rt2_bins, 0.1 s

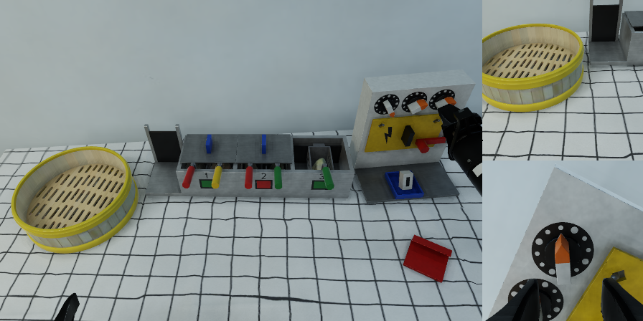R 488 -327 167, 100 4 -1, 1 -46 -89, 36. L 178 292 164, 96 -2 -27, -3 -100 -2, 100. Camera 5 20 564, 71 3 -70, -1 -100 -5

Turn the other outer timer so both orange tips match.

0 128 140 127 162 129 129 160 128 128 128 128 128 128 0
